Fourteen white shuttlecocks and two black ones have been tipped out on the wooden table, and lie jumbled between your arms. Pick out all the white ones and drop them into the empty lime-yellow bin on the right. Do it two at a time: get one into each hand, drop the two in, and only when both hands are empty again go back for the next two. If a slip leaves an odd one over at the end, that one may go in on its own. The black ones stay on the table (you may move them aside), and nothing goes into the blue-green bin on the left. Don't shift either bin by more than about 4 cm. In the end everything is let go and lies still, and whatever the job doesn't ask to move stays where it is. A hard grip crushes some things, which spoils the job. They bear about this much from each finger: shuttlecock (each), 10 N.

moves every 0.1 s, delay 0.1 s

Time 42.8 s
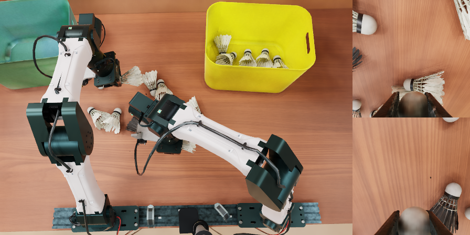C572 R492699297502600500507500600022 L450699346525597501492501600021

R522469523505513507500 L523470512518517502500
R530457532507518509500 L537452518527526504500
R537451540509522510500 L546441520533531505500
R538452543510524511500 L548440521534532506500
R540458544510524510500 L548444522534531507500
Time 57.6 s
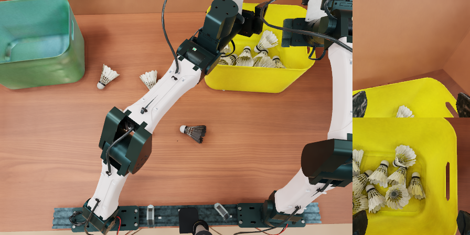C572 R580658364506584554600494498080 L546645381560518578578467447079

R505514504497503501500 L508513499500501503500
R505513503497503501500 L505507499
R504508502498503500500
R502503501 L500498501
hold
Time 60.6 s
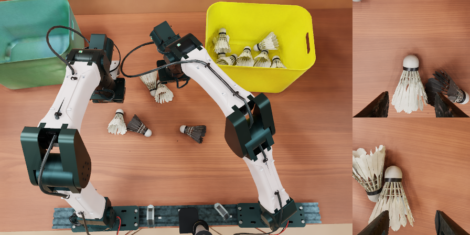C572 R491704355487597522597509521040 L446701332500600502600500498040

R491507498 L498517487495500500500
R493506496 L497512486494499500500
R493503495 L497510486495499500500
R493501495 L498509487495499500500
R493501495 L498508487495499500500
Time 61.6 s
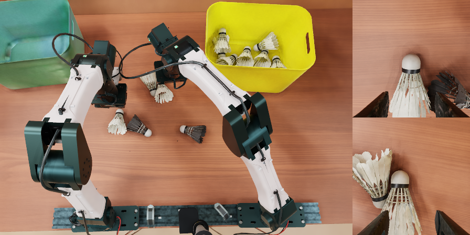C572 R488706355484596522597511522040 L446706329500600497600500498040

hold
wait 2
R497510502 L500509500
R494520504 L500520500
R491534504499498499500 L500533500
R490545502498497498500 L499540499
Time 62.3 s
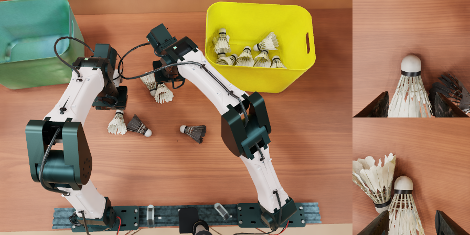C572 R486708356483596523597512522040 L446710329500600498600500498040

R491543501497497498500 L499541497499499500495
R492536500498496498500 L499536496498499500495
R494522502499497499500 L499524499499499500495
R495510503 L499516500499499500495
R497503504501498501495 L499510501500499500495
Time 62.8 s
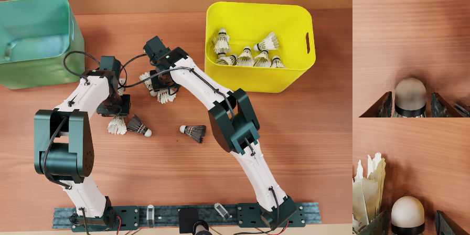C572 R483723356485597519597510524040 L446723328500600498600500498033

R497502504501498501495 L499506502500499500495
R497503503501498500495 L499505501500499500495
R498503503501498500495 L499504502500499500495
R498502503501498500495 L499504501500499500495
R498502502501498500495 L499504502500499500495
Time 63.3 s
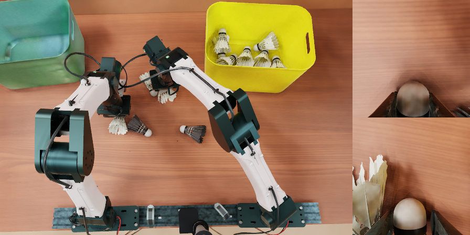C572 R483723357484597520596511524032 L446724328500600498600500498024

R498502502500499500495 L499504501
R499502501500499500495 L499503501
R500502500500500500495 L499498501
R501502499500500500495 L499495501
R501502499499500500495 L500478501
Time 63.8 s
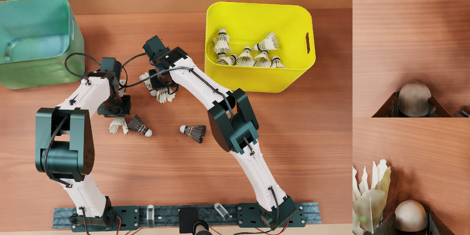C572 R482724358483596521596511526024 L446725328500600498600500498021

R501502498 L501461502
R502499498 L507441511503502499500
R502496498499500499509 L513424523509504499500
R503479497500500500500 L517426527512506499500
R503462497 L520437524511506499500
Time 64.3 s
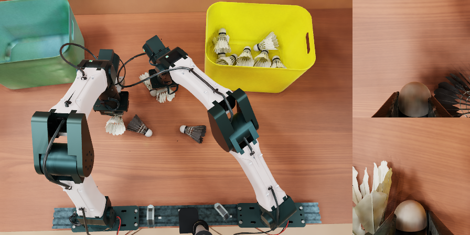C572 R482724357484597520596511526023 L446712326500599490600500498021

R502440499505501504500 L516458516509505499500
R498419504511501508500 L510473511507503499500
R497413506513501510500 L505480507506502499500
R498415504513501510500 L505481507506502499500
R500439502510501507500 L505481508506502499500
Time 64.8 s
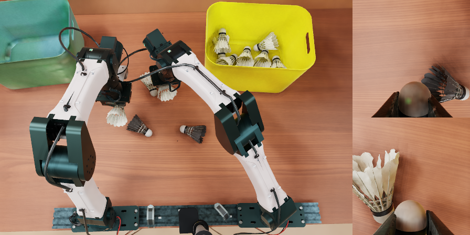C572 R483711355482596521596512526023 L450704329499600493600500494021

R501461500506501504500 L505481508506502499500
R502475499503501502500 L505483507506502499500
R502477499503501502500 L504487504504501499500
R502477500504501502500 L502492502
R501477501504501503500 L501498501
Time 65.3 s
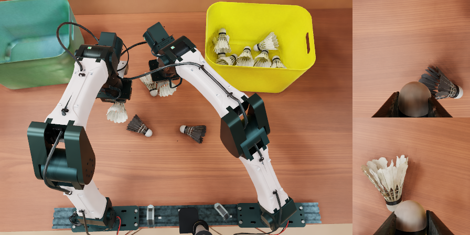C572 R483704356480595524595513527023 L451699331500600498600500494021

R501477501504501502500
R501480501503500502500
R501488501
R500496500
hold
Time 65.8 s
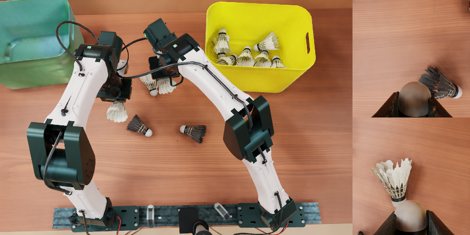C572 R483698356478594527595515527023 L451699331500600498600500493021

hold
hold
hold
R503488503503501502500 L506492502503502500500
R507477505506501504500 L513484505507504499500
R518450508512502507500 L529463514515509498500
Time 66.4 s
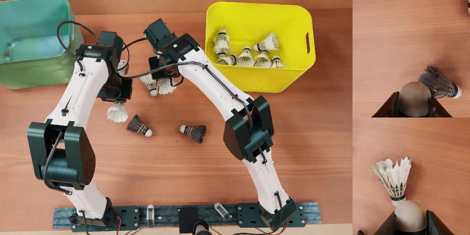C572 R483697356477593528595515527023 L452698331500600499600500492021

R528429510515503508500 L541445520522512496500
R543420515517505507500 L551436526527514494500
R551423520517507506500 L554437527527514493500
R560439522515509504500 L556444528526514492500
R566452525513511502500 L558449528524514492500
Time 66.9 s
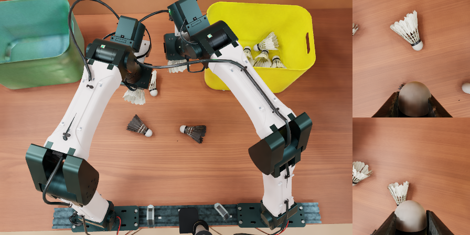C572 R495665361468581550594522525023 L471677341509595529597499475021

R575466528512513500500 L561453528524513491500
R581475530511514498500 L564455529524513491500
R585488530509516497500 L567464530522512490500
R587498531507516496500 L568474532520512491500
R588510530505517495500 L571488534518511491500
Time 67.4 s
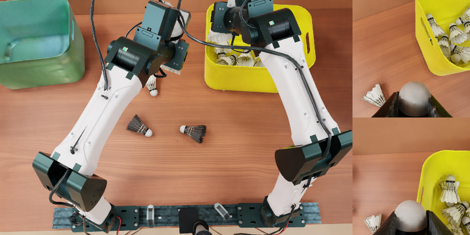C572 R527647374477568570597523510023 L499652354531573560590498456021

R589517530504517494500 L573497535517511491500
R589523528502516493500 L575504535518510491500
R589526528500516493500 L576508535518509490500
R567528523498512494500 L557515526512507493500
R546533520495509495500 L538520519507505497500
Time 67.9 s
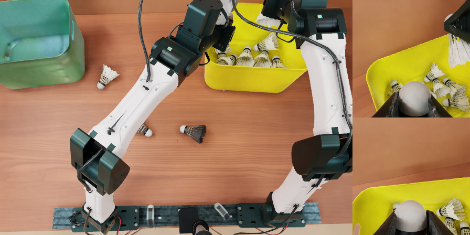C572 R563646385497561579598519489023 L531644368552543574582498443021

R525528515495504497540 L519516513503502500540
R514519512497502498540 L511510510502501501540
R509513509499501498538 L507509507501501501538
R508513508499501498519 L506511507500501501519
R507514508498501499509 L505514507500501502509
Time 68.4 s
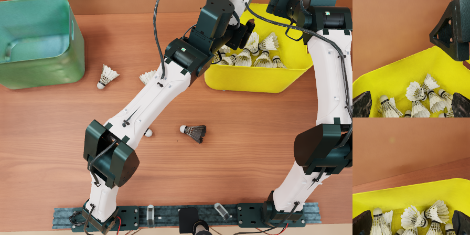C572 R570651388502563578597516484076 L537645371555538574581498441075

R507515507497501499500 L505514507
R507515507497501499500 L504515507
R506514506 L504515507
R504509503 L503514505
R502503501 L502508503
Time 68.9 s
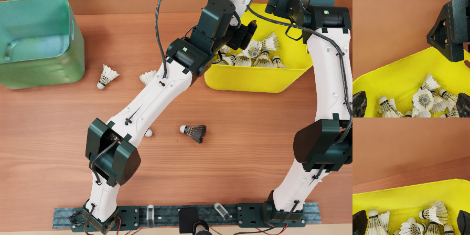C572 R572654389503564577597515484080 L538648372555539574581499441079

L501502501
hold
hold
R490498496500499500500 L487501499499499502500
R479497492499498500500 L475502498498498504500
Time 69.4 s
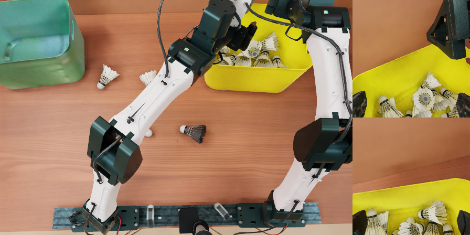C572 R572655390503565576597515483080 L539649373555539574580500440079

R452496480496493500500 L449510489497497509500
R427495468493488501500 L422517481495496514500
R412490460493485502480 L406515477496496516480
R412485456494486502480 L406511476498497516480
R416487456494487502470 L411520473496498516470
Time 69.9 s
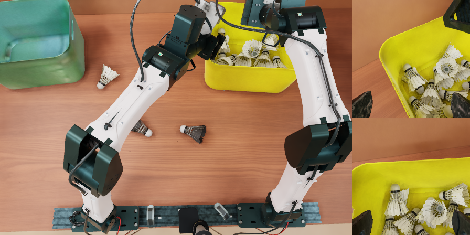C572 R549658381494573568599512496066 L516658369545552572582508444065

R418490458494487501479 L415531472494499517479
R419494460494487501490 L417539472492498516491
R419501462493487500500 L418541472492498516500
R422521464491488499500 L419542472491498514500
R425540467489489497500 L420542471490497513500
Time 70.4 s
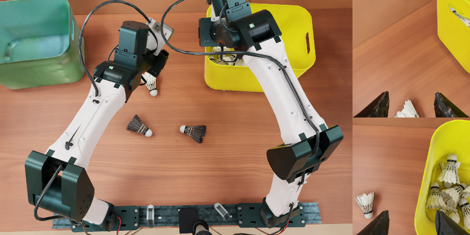C572 R514656364481580557598511519041 L480671360528567568583519447039

R436560470487492495500 L421542471490497512500
R446571473487494494500 L423543470489497511500
R456581476487497493500 L423543469488496510500
R462590476486498491500 L424543468488495508500
R461592474485497489500 L424542469487495506500
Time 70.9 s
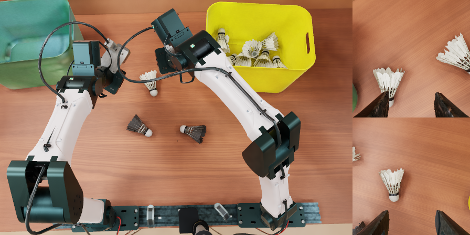C572 R489679354479588543595507531041 L446689352511580559585523452039

R459590472486497489500 L425544468486495505500
R469562481491498492500 L451539481490498503500
R480530492496500497500 L479534491494501502500
R490503502 L498525497498503500500
R495495504501503502500 L503519497
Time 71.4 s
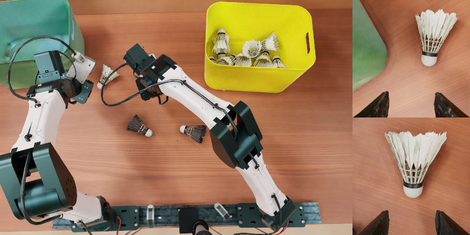C572 R476707346488595529593500537041 L421699348501585553587525457039

R498500501 L504517492497501499500
R500504498499503499500 L504515490496500498500
R501506497498503499500 L503514488496500498500
R501505497498502499500 L504514488496500498500
R501505497 L504513488496500498500
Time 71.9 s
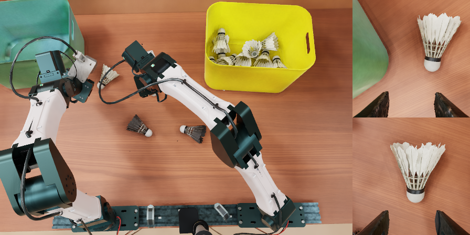C572 R475706347487594530593501536041 L421700349502584554586526457039

R500504498 L504514488496500498500
R500502498 L503510490497500499500
R500501498 L502505494
L500501498
hold
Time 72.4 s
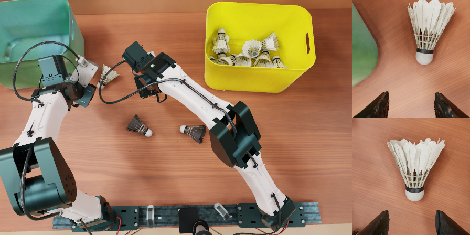C572 R475707347488595529594501535041 L422704346503586551586523455039

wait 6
R499510502499500499500 L503510506499498498500
R499520504499501498500 L506520512499496497500
R499534505496501497500 L510536519497492494500
R499542505495501496500 L515548521494489492500
R499539506495501496495 L515546520493488492500
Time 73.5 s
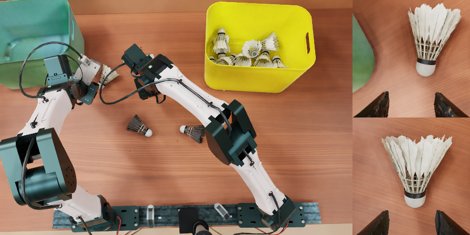C572 R475713347491596527594499535041 L423711351504586551588521458039

R500532506496502497495 L511536521495487493500
R500519505498502499495 L503517521499489497500
R501510505499502500495 L499506521501492499500
R501503505500501501495 L497501515501495501495
R502504504500501500495 L497500512501496501495
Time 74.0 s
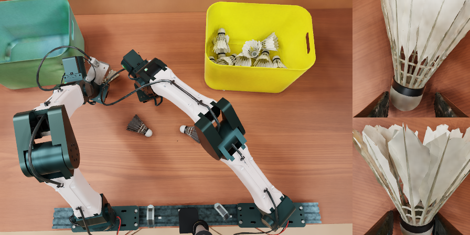C572 R474724348495597523594497534032 L428723354507589546593511465038

R502504502499501500495 L497501509501497502495
R502503502499501500495 L497501509501497502495
R503503502499501500495 L497501508500498502495
R503503501500501500495 L497501508500498502495
R502503501 L497500507500498502495
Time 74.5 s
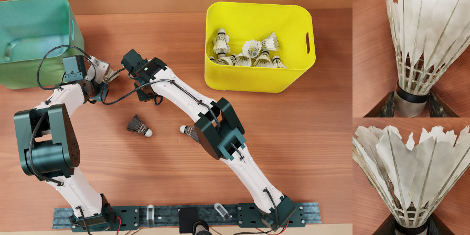C572 R474724349495597523594497534023 L428723356506588547594511467029

R502503500 L498500504500499501495
R502500499 L498500502500499501495
R501497498 L499500501500499500495
R503480498502500502500
R504463497505500505500
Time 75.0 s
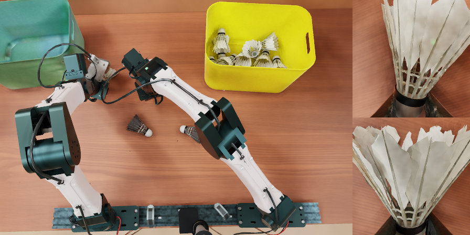C572 R474724349495597523594497533021 L427723357505588547594512468022

R510442497506501506500 L500497499
R514422500508502507500 L500494499
R514420504507503507500 L501477497
R515431503506503505500 L502460495
R509456502504502503500 L507439496503502501500
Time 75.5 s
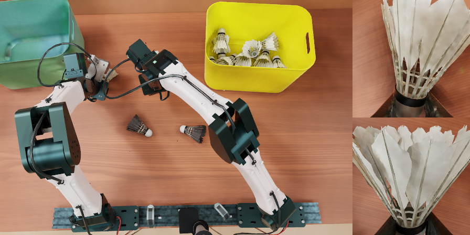C572 R480708349492596527595500531021 L427723355505590543594510468022

R502470502504500503500 L512420501507504501500
R498474502504500503500 L515421507510505501500
R497474502504500504500 L515433507510505501500
R497474502505500504500 L510459503507503500500
R498476501504500503500 L505476500504502500500
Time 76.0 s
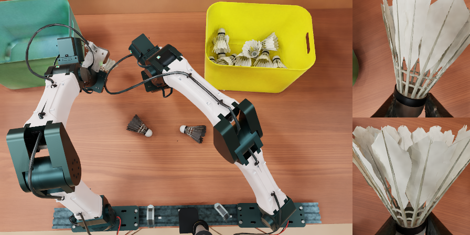C572 R481705349493596526596499529021 L432703354506590543593511465022

R498477501504500503500 L502483500504501500500
R498481501504500503500 L501483501504501500500
R498488501502499502500 L501482502505501500500
R499496500 L501482502505501500500
R499503500 L501483502504501500500
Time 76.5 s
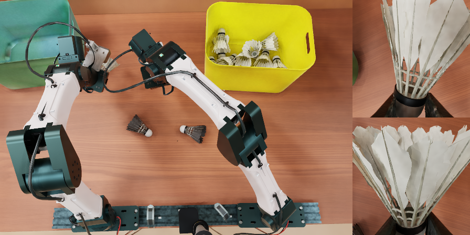C572 R481698350489595530596502529021 L432701354506590543593511464022

R500505499 L501488501503501500500
R500505499 L501494501
R500505499
R500504499 L501501499
R500504499 L502501499
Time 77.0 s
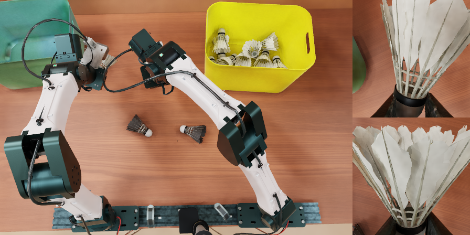C572 R481697350489595530596502529021 L432697354506588546593513464022

R500504499
R500504499
R500504499
R500504499
R504493500502500501500 L509494502502502499500
R507481502504500503500 L517486504504503500500
R521453504508501507500 L537469509508506499500
R532422509513502511500 L553455514512508499500
R547407513516504512500 L563447518514509498500
R555408514516506510500 L565449518514508497500
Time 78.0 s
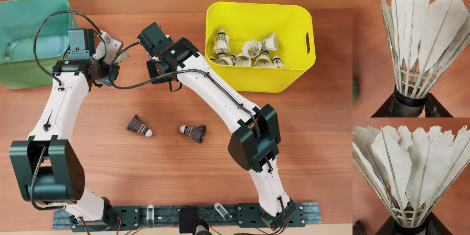C572 R487685352483591538596506528021 L447688358512584553588516455022

R566431514512508506500 L564456518513507496500
R573452514508509504500 L564462518512506496500
R582473515504511501500 L566466521513505495500
R586483515503513500500 L568472523512504494500
R587493515501513500500 L569486524509504494500
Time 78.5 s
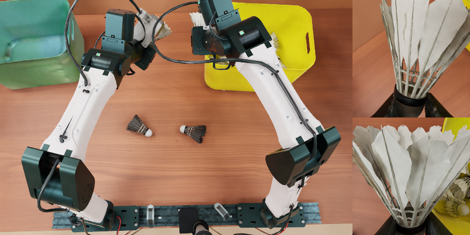C572 R517658361484581556599511514021 L479665365529568567580522443022

R586499515500514499500 L570497525506503494500
R586507516498513499500 L572503526506502493500
R585512516496513499500 L573503527507502493500
R563513512496509499500 L574507527506501492500
R542514509495506500500 L574511527506501491500
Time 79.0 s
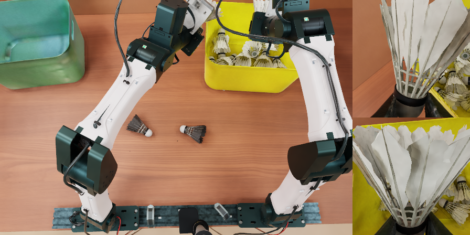C572 R556658369499582558599509490021 L513656373545552572574523437022

R516511507496501500500 L555517523503499493500
R503506505 L535521518501497496500
R499502504499499501540 L514519516499495498540
R500501503499499501540 L504515515499494499540
R500502503499500501539 L500515512498495500537
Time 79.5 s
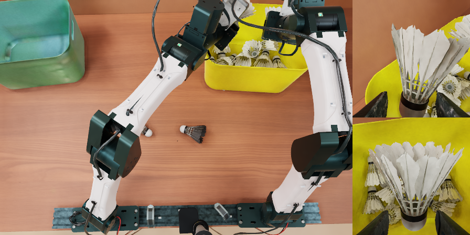C572 R563660370501584555599508486051 L533656378553543573572522435052

R500504504499500501520 L499518511498495501518
R500504503499500501510 L499521510497496501509
R500502502 L499522510497496501500
L500522509497496501500
L499519508497496501500
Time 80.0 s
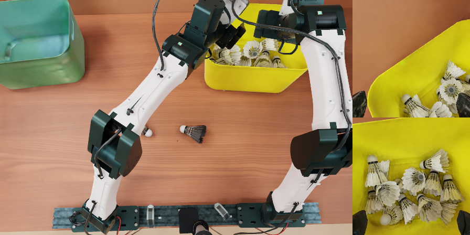C572 R563661371500584554599508487080 L533656379552543574574522436080

L499511505499497501500
L499502503
L499497501
hold
hold
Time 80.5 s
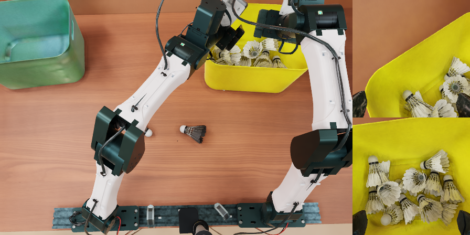C572 R563661371500584554599508487080 L533660381549545575575521438080

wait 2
R503498494 L492499492498500500500
R506496488502500500500 L483499486496499500500
R510494473503499498500 L461500466492497501500
R513491459504499497500 L442493449489494501500
R514483452507498496500 L431482440489492499500
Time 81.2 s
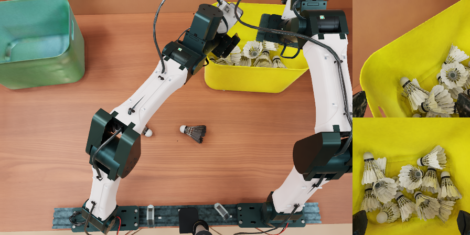C572 R566663367501584554599508486080 L528665374547552572575519437080

R514481451508498496500 L426477441491490498500
R514486451506498495500 L425486441489489498500
R514492452505498495500 L427497440487489499500
R514494453505498495500 L428502441486488500500
R514494453505499495500 L430503441487487499500
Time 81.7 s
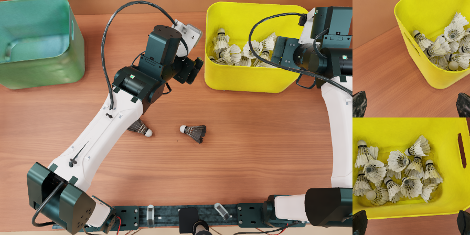C572 R572657348504579561599505486080 L500659349537563568583510445080

R513494454505499494500 L431501441488485499500
R512494454505499494500 L431502440488484498500
R510498464503499495500 L446503454490486498500
R507500473502499496500 L462505467493489498500
R502506484 L481509482495494499500
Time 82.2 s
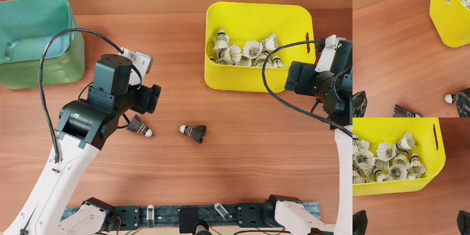C572 R578652332510574567599500485080 L474656327525572565592503461080

R500509490 L489514488495497500500
R499509493 L493512492496498500500
R499508494 L493512492496499500500
R498508494 L493511492496499500500
R498507494 L494511492497499501500
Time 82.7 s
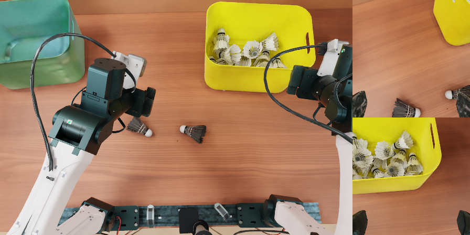C572 R579652330510574567599499486080 L472656325523573564593501464080

R499505495 L496507494
R499501497 L498503496
L499501498
hold
hold
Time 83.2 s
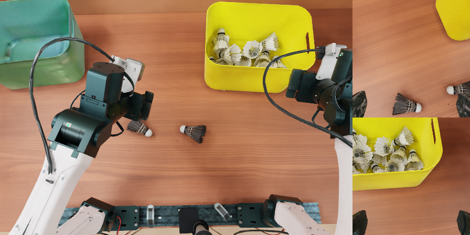C572 R579653329510574566599498487080 L470658323522575563594501465080

hold
hold
hold
hold
hold
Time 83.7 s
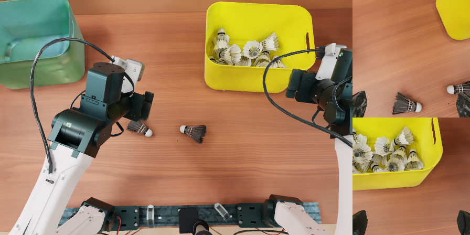C572 R579654329510574566599498487080 L470658323522575562594501465080

hold
hold
hold
hold
hold
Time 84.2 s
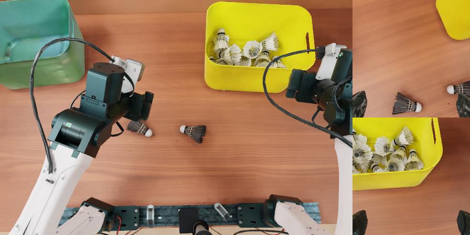C572 R579654329510574566599498487080 L470658323522575562594501465080

hold
hold
hold
hold
hold
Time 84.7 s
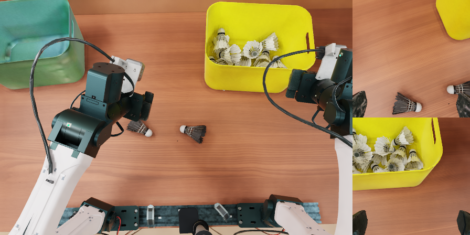C572 R579654329510574566599498487080 L470658323522575562594501465080

done
